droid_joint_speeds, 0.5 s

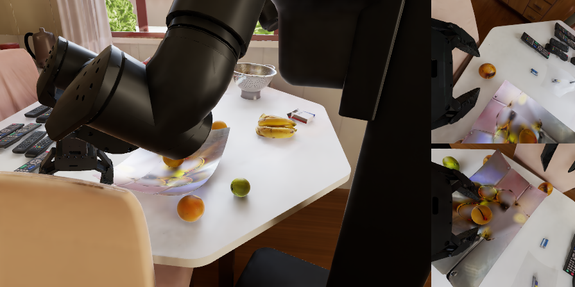R joints -45 -26 69 -86 -61 66 -1, 363 -36 64, 0 32 -95, 77 -60 -20, 82. L joints -6 42 -26 -112 5 69 -24, 411 285 93, 36 -10 -93, -66 -73 -18, 88. Camera -160 646 547, 43 -77 -48, -87 -48 0

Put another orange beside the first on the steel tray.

[0.25, -0.73, -0.18, -0.62, -0.09, -0.14, -0.14, 0.13, 0.00, 0.00, 0.00, 0.00, 0.00, 0.00, 0.00, 0.07]
